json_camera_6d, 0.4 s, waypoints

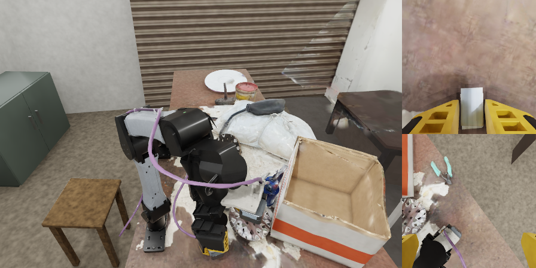R 68 196 523, 44 83 34, -45 53 -72, 93. L 37 381 803, 14 96 25, -94 21 -27, 20. Camera 798, 0 -81 -59
{"right": {"position": [0.068, 0.196, 0.523], "rotation": [0.777, -0.164, -0.608, -0.451, 0.530, -0.718], "gripper": 0.093}, "left": {"position": [0.037, 0.381, 0.803], "rotation": [0.314, 0.194, -0.930, -0.939, 0.206, -0.274], "gripper": 0.020}}

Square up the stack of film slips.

{"right": {"position": [0.068, 0.196, 0.523], "rotation": [0.777, -0.165, -0.607, -0.450, 0.530, -0.719], "gripper": 0.093}, "left": {"position": [0.038, 0.376, 0.797], "rotation": [0.311, 0.180, -0.933, -0.939, 0.206, -0.274], "gripper": 0.038}}
